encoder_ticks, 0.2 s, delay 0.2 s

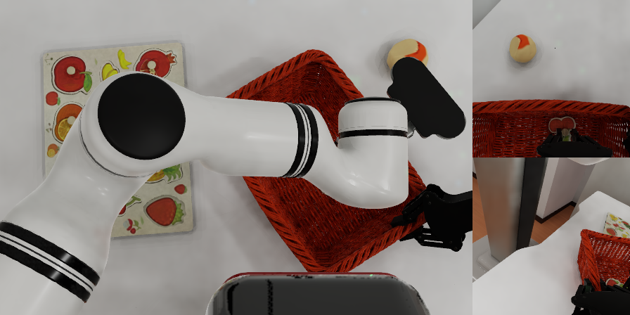R joints 15 76 -125 -72 -65 -73 40, 174 -174 80, -19 72 -67, 81 51 31, 14. L joints -99 -118 -23 -58 -81 54 144, 258 -118 55, 8 -10 -99, -83 -55 -1, 20. Camera 139 39 851, 17 2 -99, 1 -100 -2
2221,2909,622,1225,1312,1216,2506,14,926,702,1781,1389,1122,2664,3682,20

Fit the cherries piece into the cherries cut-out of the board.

2221,2909,622,1225,1312,1216,2506,10,935,685,1792,1403,1133,2648,3682,20
